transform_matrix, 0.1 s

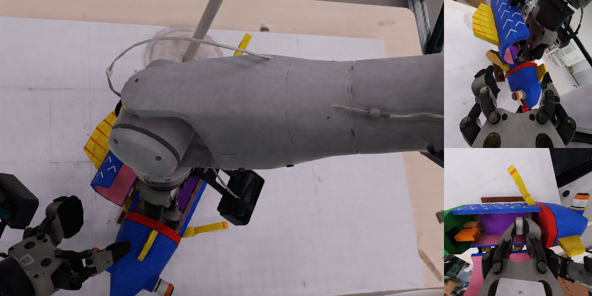R 272 65 117, -18 -20 -96, -88 46 8, 14. L 236 158 151, 51 -84 -20, -59 -51 63, 89. Camera 147 199 852, 26 -28 -92, -8 -96 27
right matrix: -0.429 -0.884 -0.184 0.272 -0.866 0.461 -0.196 0.065 0.258 0.075 -0.963 0.117; gripper: 0.014
left matrix: 0.628 -0.588 0.509 0.236 0.198 -0.512 -0.836 0.158 0.753 0.626 -0.205 0.151; gripper: 0.089

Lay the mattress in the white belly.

right matrix: -0.430 -0.884 -0.182 0.278 -0.865 0.461 -0.197 0.062 0.258 0.072 -0.963 0.115; gripper: 0.000
left matrix: 0.628 -0.587 0.511 0.236 0.199 -0.513 -0.835 0.158 0.752 0.626 -0.205 0.151; gripper: 0.090
